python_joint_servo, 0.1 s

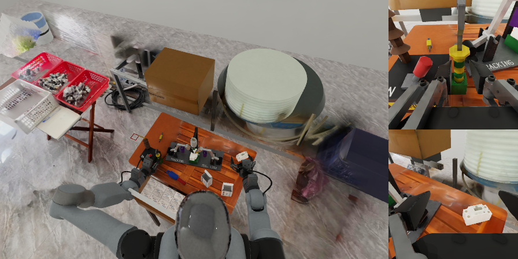R joints -76 80 33 115 7 -24 -9, 542 -217 144, 95 14 -26, 15 -99 1, 98. L joints 157 27 -71 -97 -80 -35 -14, 560 272 73, 85 -40 -34, -42 -91 0, 29. Camera -110 4 1338, 57 3 -82, 3 -100 -2
right.servo_j([-1.327, 1.390, 0.570, 2.005, 0.121, -0.419, -0.150])
right.gripper.move(0.098)
left.servo_j([2.748, 0.469, -1.243, -1.690, -1.391, -0.606, -0.241])
left.gripper.move(0.029)

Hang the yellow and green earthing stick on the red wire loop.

left.servo_j([2.752, 0.481, -1.248, -1.677, -1.400, -0.609, -0.243])
left.gripper.move(0.030)
